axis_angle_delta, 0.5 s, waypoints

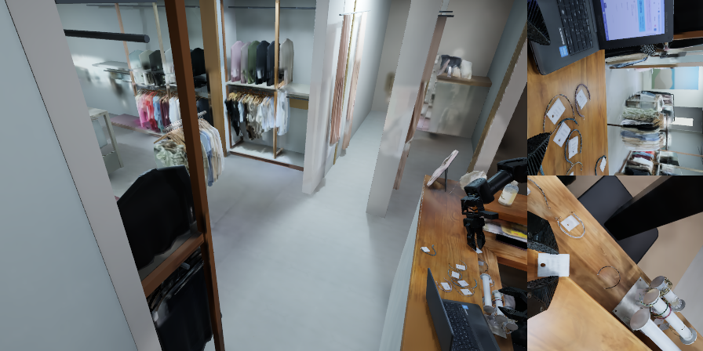R 284 -144 218, -35 36 -86, 73 68 -1, 28. L 266 234 265, 96 -11 -27, -11 -99 1, 95. Camera 736 1423 1361, 40 -76 -51, -88 -47 0

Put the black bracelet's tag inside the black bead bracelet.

right position: 0.3 0.1 2.4; rotation: 0.23 -0.97 0.08 1.0; gripper: 2.1
